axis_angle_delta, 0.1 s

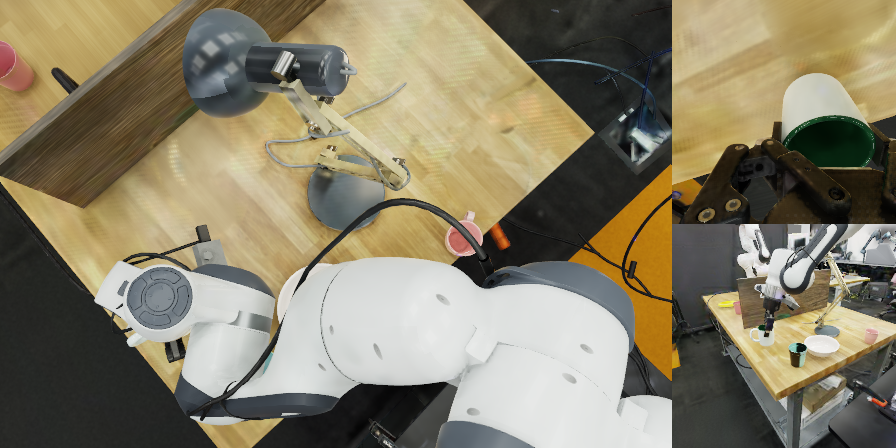R 603 248 96, 11 23 -97, -89 46 1, 74. Camera 418 37 1064, 10 -10 -99, -71 -71 0

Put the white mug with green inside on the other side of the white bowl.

position: 0.0 0.0 0.2; rotation: 0.92 -0.34 0.19 0.2; gripper: 3.4
